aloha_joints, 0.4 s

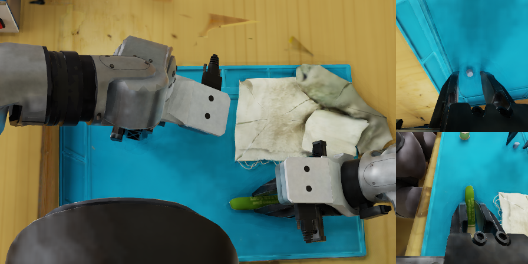R joints -1 -52 17 4 7 -14 69, 151 -145 13, -5 72 -69, 100 6 0, 13. L joints -83 16 -90 8 -28 65 -46, 244 -7 15, -1 1 -100, -97 24 1, 30. Camera 2 0 853, 26 -8 -96, -1 -100 8
[-1.455, 0.284, -1.569, 0.145, -0.482, 1.135, -0.799, 0.37, -0.014, -0.910, 0.292, 0.068, 0.130, -0.252, 1.205, 0.17]

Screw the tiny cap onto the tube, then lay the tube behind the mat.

[-1.462, 0.289, -1.567, 0.127, -0.485, 1.145, -0.800, 0.36, -0.014, -0.910, 0.292, 0.068, 0.130, -0.252, 1.205, 0.00]
